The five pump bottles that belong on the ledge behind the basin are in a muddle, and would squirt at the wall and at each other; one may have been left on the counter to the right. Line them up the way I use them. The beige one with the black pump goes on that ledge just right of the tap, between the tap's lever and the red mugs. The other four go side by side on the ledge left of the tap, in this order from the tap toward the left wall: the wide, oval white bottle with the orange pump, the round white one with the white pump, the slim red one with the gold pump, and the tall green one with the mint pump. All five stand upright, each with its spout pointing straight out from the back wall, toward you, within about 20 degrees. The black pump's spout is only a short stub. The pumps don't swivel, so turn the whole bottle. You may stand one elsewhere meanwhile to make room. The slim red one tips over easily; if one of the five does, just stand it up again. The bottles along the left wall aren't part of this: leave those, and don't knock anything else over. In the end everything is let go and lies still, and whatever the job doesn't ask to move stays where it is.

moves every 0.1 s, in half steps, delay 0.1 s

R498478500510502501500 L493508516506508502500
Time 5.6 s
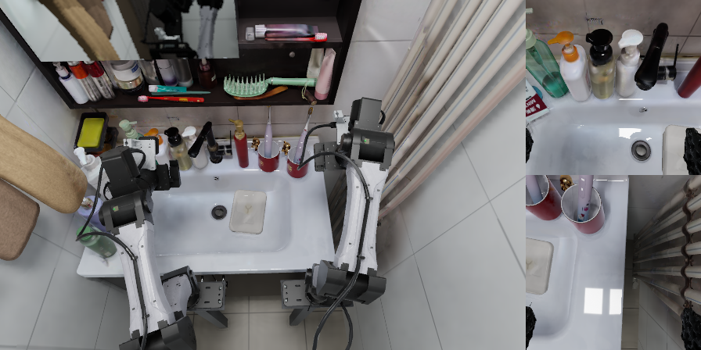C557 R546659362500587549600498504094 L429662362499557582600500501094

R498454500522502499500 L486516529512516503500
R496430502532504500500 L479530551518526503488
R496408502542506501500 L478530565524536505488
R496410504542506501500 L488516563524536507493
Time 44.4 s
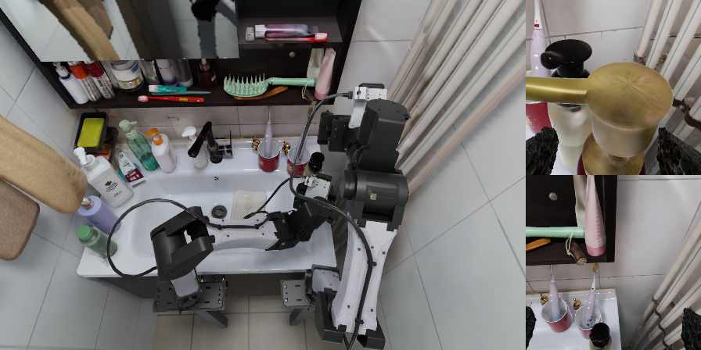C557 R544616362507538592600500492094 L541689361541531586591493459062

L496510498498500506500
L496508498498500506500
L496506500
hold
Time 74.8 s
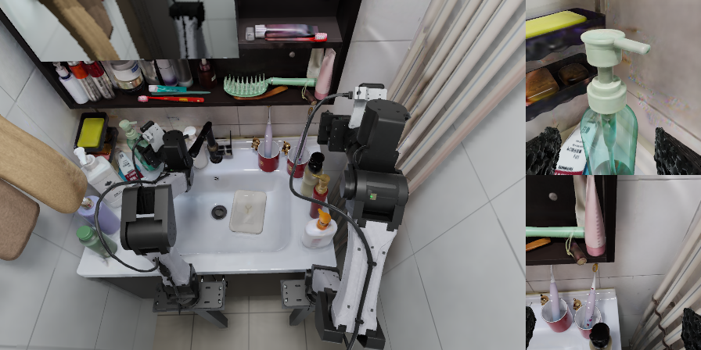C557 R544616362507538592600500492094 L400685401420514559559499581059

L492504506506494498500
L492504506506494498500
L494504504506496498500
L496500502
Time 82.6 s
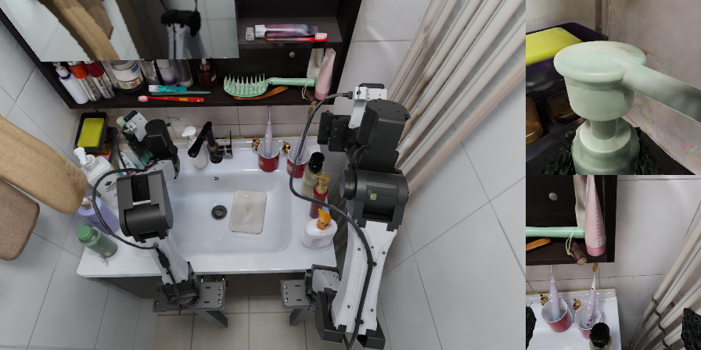C557 R544616362507538592600500492094 L386683410419512557557496582034

L540496460498514500490
L549502453496518500490
L563508452494524502490
L573514450494530502490
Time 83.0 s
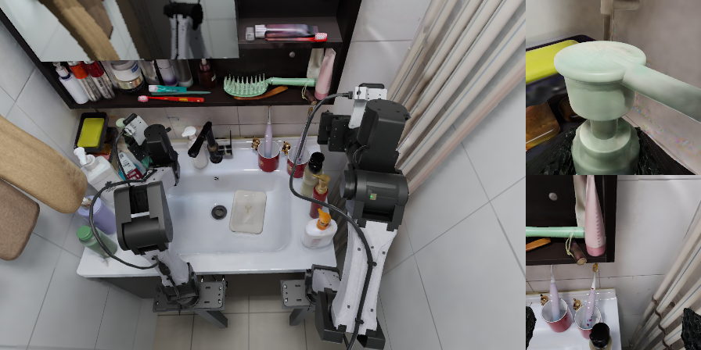C557 R544616362507538592600500492094 L391679403422510562561494579034

L556520465492524502490
L558518467490524501490
L562520464490526503490
L569530456486528503490
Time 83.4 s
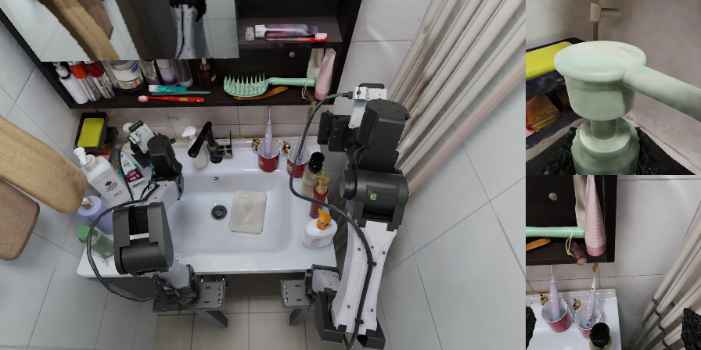C557 R544616362507538592600500492094 L399676396430509570570491571034

L575530452486530505490
L577534455484532507490
L575544456480532507490
L577550456478532507490
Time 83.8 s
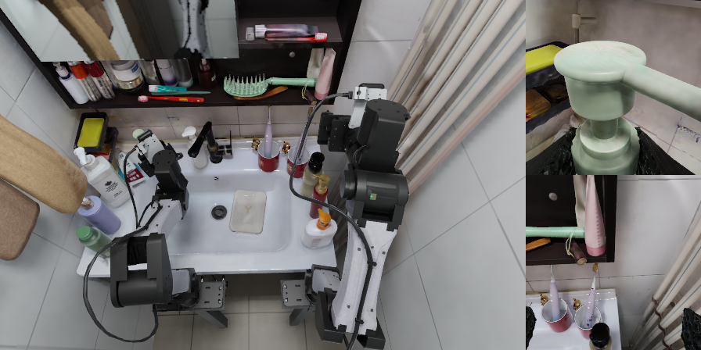C557 R544616362507538592600500492094 L410672388440505580579489560034

L579552457478532507490
L578558461475532509490
L580560463475532509490
L582562467475532511490
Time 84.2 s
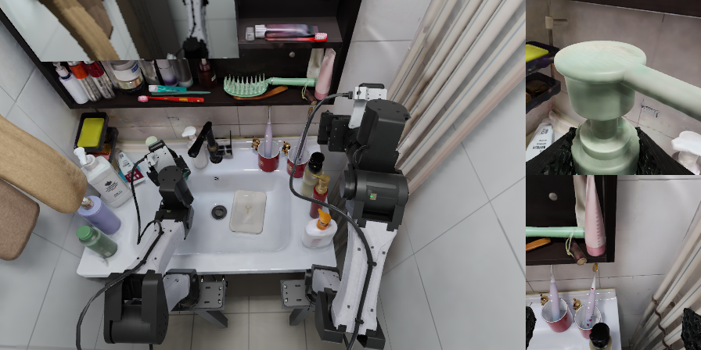C557 R544616362507538592600500492094 L424670380455502589589490545034

L580564471473530510490
L583564479475532513490
L587564485475532513490
L569566492475524513490
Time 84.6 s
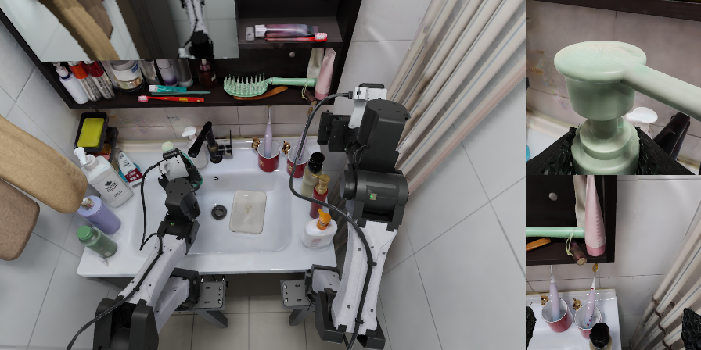C557 R544616362507538592600500492094 L435670376469502595595491531034

L570564502477526515490
L572560510479526515490
L585558525481532517490
L590556539483536517490
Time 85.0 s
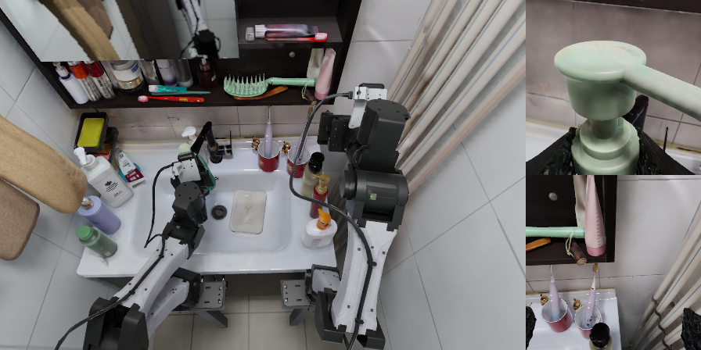C557 R544616362507538592600500492094 L447672376482504598598493518034

L572542540487530513490
L571518548495532512490
L575496557504534508490
L578488563508536506490
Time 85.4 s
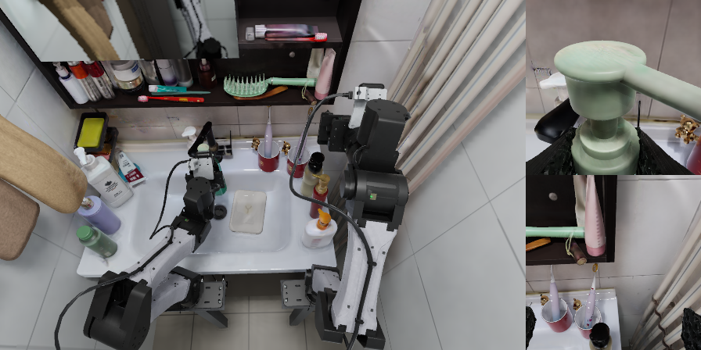C557 R544616362507538592600500492094 L457679382497511599600499504034

L576494567508538506490
L574498571506540508490
L566498562506536508490
L554500561506532506490
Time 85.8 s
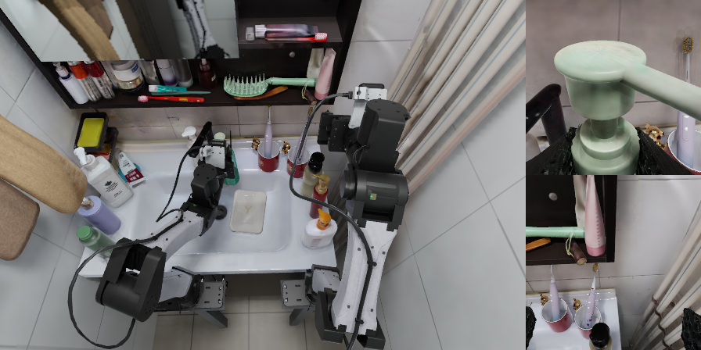C557 R544616362507538592600500492094 L470679394517510598599499483034

L545506557506528506490
L537510550504524506490
L529514544502520508490
L526514538502518508490
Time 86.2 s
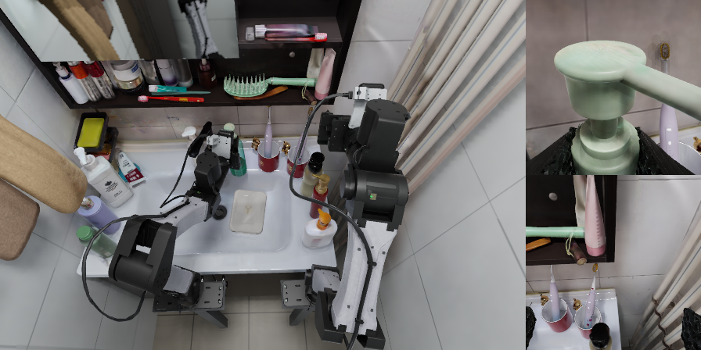C557 R544616362507538592600500492094 L475679400527509596596500473034

L520514537502516506490
L516518533502514506490
L511520525500510506490
L511518525500508506490
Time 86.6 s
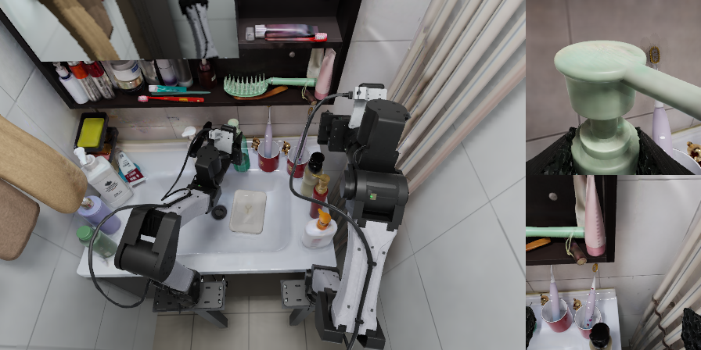C557 R544616362507538592600500492094 L477679404533508594594500467034

L508518527502508506490
L508520531502508508490
L506524530500508508490
L507522524500506508490
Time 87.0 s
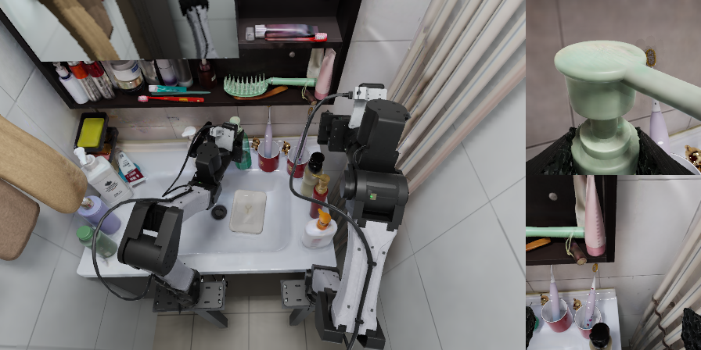C557 R544616362507538592600500492094 L479679407536508593593500464034

L505520518500504506490
L501520514500502506490
L501522514498502506490
L499524514498502506490
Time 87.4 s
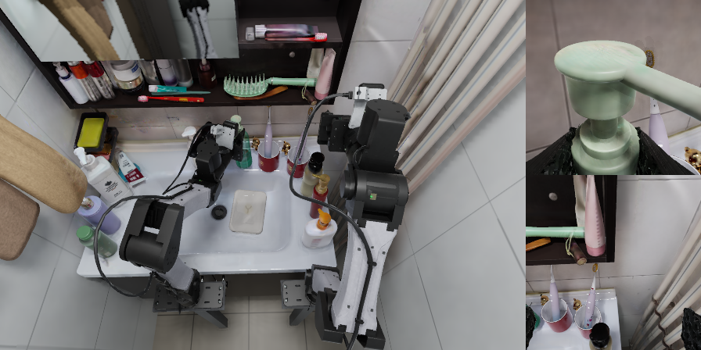C557 R544616362507538592600500492094 L479678408538507592593500462034

L499524514498502506490
L499522510
L500512506
hold
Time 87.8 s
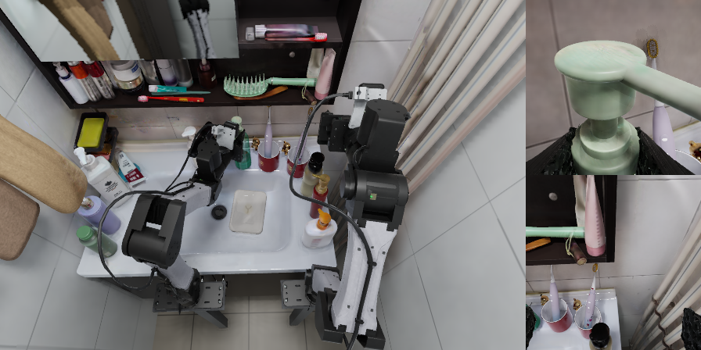C557 R544616362507538592600500492094 L479682409538510592592502461034

L500496502
hold
hold
hold
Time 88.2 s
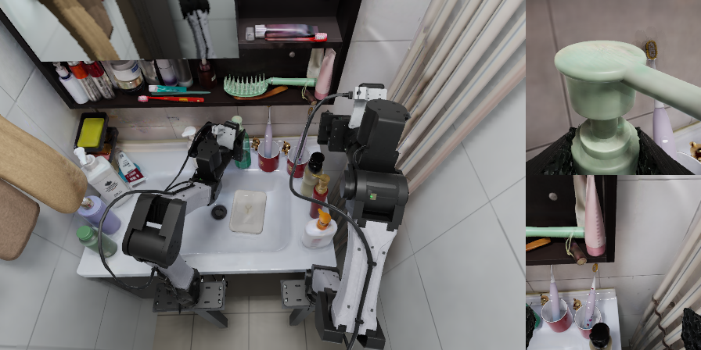C557 R544616362507538592600500492094 L479681409539509592592503461034

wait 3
L502502508
L503504516500504500490
L505506522498506502490
L505508522498506502490
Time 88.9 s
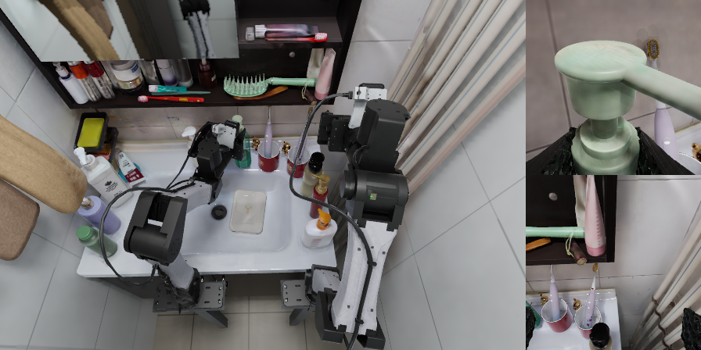C557 R544616362507538592600500492094 L480682411539509592592502460034

L505506518498506502490
L507508514498506502490
L506514508498506502490
L504518502
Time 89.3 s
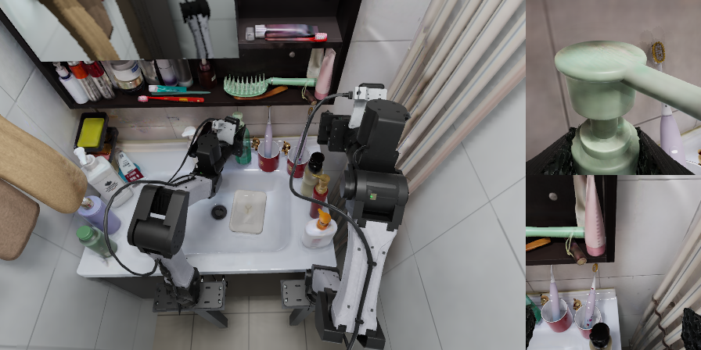C557 R544616362507538592600500492094 L480682415541509591591503458034

L502518498
L502516498
L502516496
L502520496
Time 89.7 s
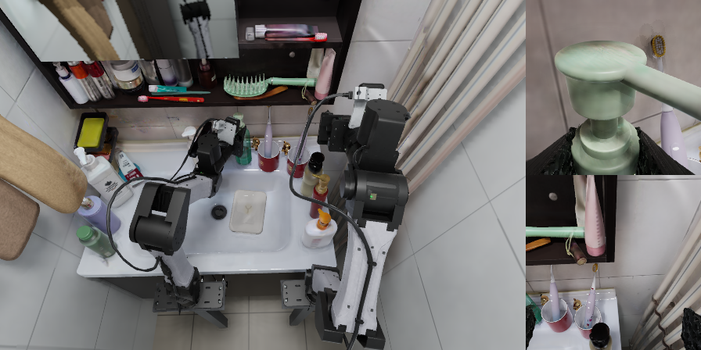C557 R544616362507538592600500492094 L480684415542509590590503457034

L500522494
L500524494
L500524492
L500524492
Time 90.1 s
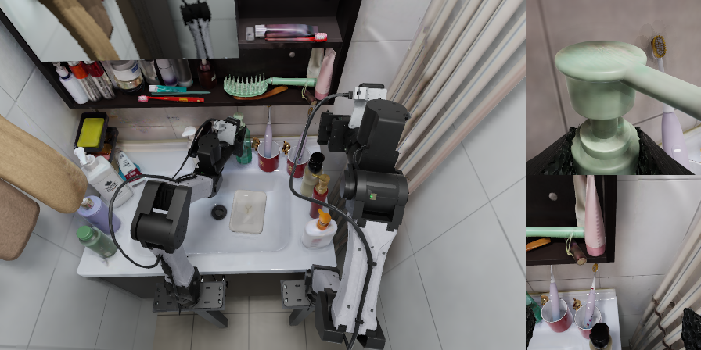C557 R544616362507538592600500492094 L480684416543508590590503457034

L498522492
L499524490
L499524490494500502490
L499524490494500502490
L499524490494500502490
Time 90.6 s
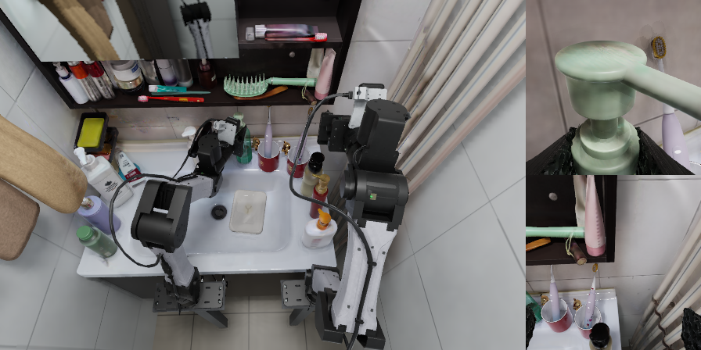C557 R544616362507538592600500492094 L480684416543508590590503457034

L498520492
L500510496
L500504498
hold
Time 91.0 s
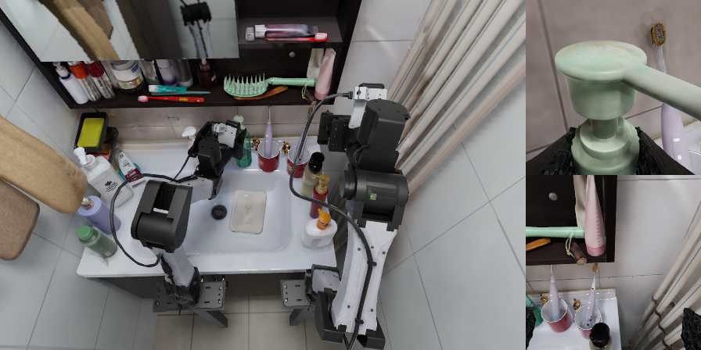C557 R544616362507538592600500492094 L480687415543510590590503457034

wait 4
L500500500500500500531
L502500500500500500531
L502502500498500500520
L500508500
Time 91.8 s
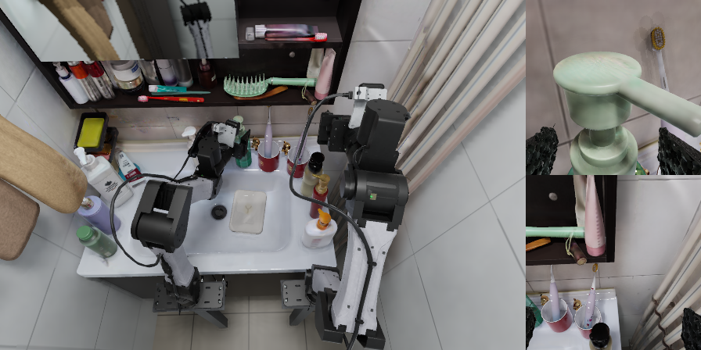C557 R544616362507538592600500492094 L480686415543508590590503457063

L500510500
L500510500
L500510500
L500508500
L500508500
L500508500
L500506500
hold
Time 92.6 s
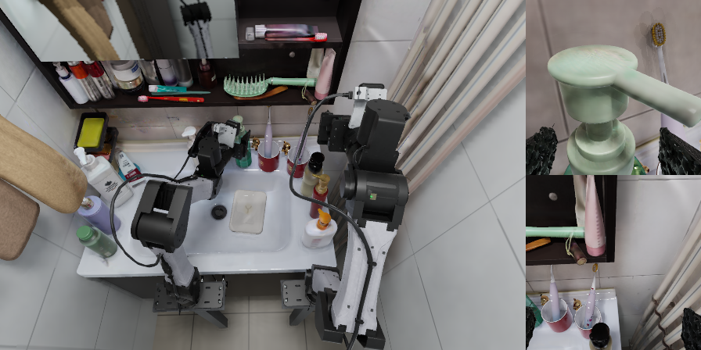C557 R544616362507538592600500492094 L480687415543510590590503457064

hold
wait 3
L495494486
L488494471
L479492455
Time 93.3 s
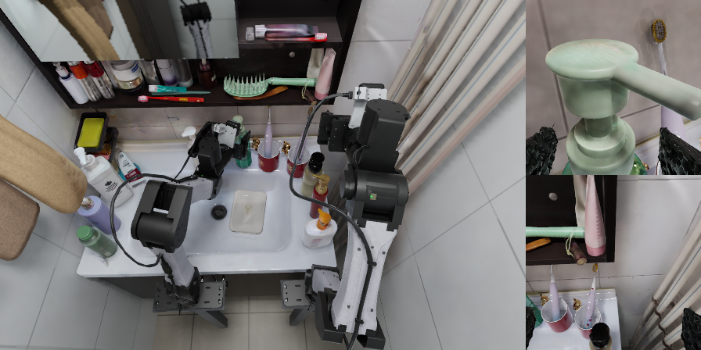C557 R544616362507538592600500492094 L480687414543511590590503457064

L473486444
L471476448500502500500
L475472454498504502500
L471464454492508506500
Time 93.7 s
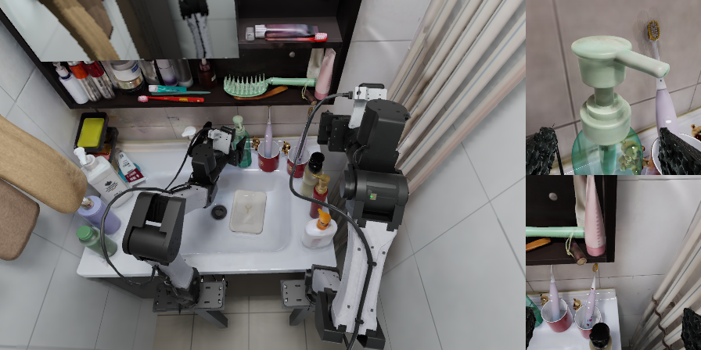C557 R544616362507538592600500492094 L476685407542511590590503457064

L467464452486512507500
L459470451483514509500
L458478457481516509500
L452486467484520507500
